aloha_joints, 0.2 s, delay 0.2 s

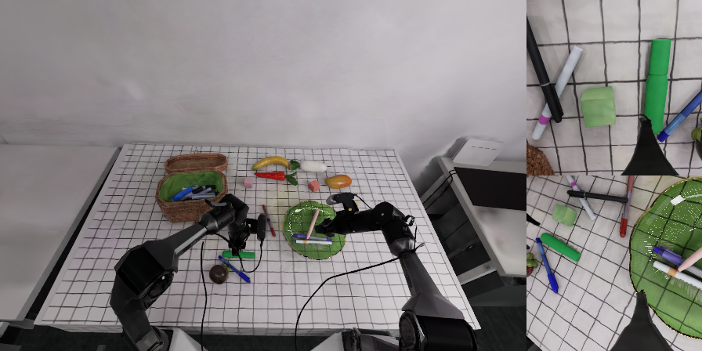R joints -5 79 -60 37 64 -39, 298 -201 193, 28 50 -82, 43 -83 -36, 44. L joints -37 105 -81 0 69 53, 280 70 103, 0 -2 -100, -100 4 0, 39. Camera -65 10 894, 63 -2 -78, 1 -100 3
[-0.641, 1.824, -1.409, -0.007, 1.202, 0.930, 0.40, -0.089, 1.383, -1.048, 0.641, 1.109, -0.680, 0.44]

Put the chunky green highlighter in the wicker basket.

[-0.644, 1.835, -1.396, -0.017, 1.198, 0.930, 0.40, -0.089, 1.383, -1.048, 0.641, 1.109, -0.680, 0.45]
